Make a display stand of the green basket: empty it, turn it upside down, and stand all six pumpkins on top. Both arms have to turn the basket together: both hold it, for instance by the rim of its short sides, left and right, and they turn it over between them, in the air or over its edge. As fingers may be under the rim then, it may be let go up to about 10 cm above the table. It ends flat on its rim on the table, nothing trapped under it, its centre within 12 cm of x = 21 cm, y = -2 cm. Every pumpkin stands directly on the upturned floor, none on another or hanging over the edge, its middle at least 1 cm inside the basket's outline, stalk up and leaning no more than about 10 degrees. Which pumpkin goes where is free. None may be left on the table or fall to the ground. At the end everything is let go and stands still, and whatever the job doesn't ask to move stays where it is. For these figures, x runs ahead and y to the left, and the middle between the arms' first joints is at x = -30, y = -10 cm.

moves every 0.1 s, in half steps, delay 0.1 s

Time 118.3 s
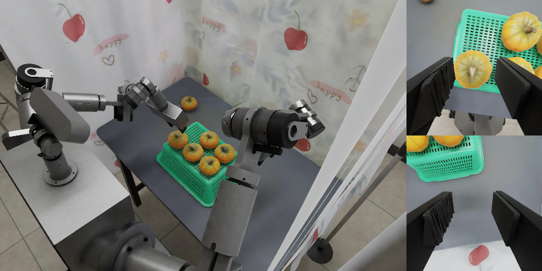C550 R555711402488598518582499557047e520602345 L478714444522594527579499439047e426690465

L532522567490506502500e472510529
L533526584492504500500e468510533
L531528597494506500500e465510533
L526530611496508499500e462510533
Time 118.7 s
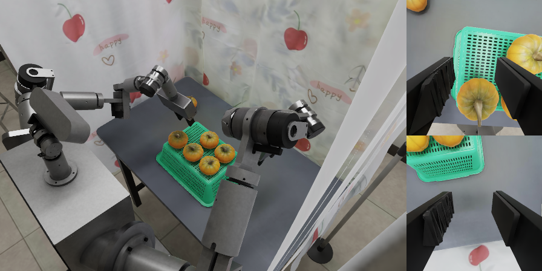C550 R555711402488598518582499557047e520602345 L486719459523595520575496435047e420692471

L521532623497506497500e458510535
L511532633500506497500e458508535
L501532637503508497500e458506532
L490532637506506497500e458506529
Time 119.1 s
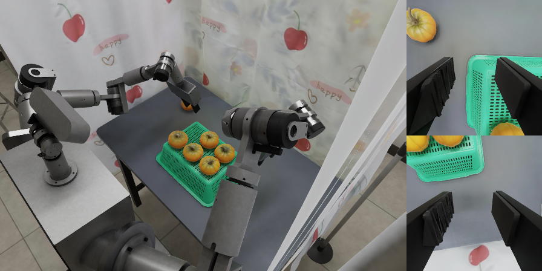C550 R555711402488598518582499557047e520602345 L490726485526595518570493429047e412694478

L481530632507506498500e461504526
L475526624508506500500e464502523
L472522609508504500500e469502520
L472520590507504501500e473502516
